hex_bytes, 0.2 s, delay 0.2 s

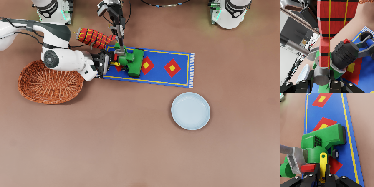R -160 927 496, 54 77 35, -16 50 -85, 14. L -125 927 648, 16 24 -96, -56 82 11, 31. Camera 1039, -2 94 33, 100 2 0

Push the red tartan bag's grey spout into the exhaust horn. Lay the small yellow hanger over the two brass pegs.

8027F68117FE7EB7FEFF5800800800800800800FFB
